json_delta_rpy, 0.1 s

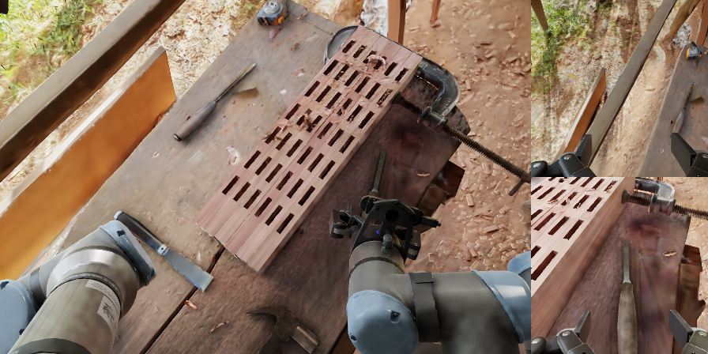R 261 -134 58, 64 -10 -77, -16 -99 0, 88. L 407 466 378, 48 -2 -88, -5 -100 -1, 88. Camera 68 -1 751, 33 10 -94, 13 -99 -6

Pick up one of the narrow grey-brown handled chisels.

{"left": {"position": {"x": 13.4, "y": -7.4, "z": -23.3}, "rotation": {"roll": -0.1, "pitch": -0.6, "yaw": -1.9}}}
